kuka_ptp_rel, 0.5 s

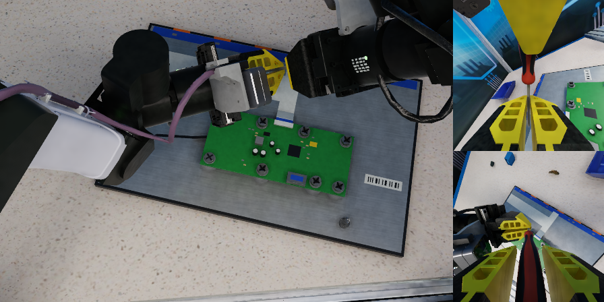R joints 30 78 66 -45 -7 19, 285 -103 188, 39 39 -83, 32 -91 -27, 37. L joints -35 115 45 63 37 35, 316 -67 131, 26 -96 -9, -84 -18 -51, 3. Camera -19 31 711, 37 -5 -93, -8 -100 2

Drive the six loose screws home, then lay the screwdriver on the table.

R: PTP_REL {A1 -1.80, A2 -1.55, A3 1.06, A4 2.15, A5 -2.49, A6 -0.11}
R: GRIP(36.3)
L: PTP_REL {A1 0.06, A2 0.18, A3 0.01, A4 0.22, A5 0.22, A6 0.04}
L: GRIP(0.0)
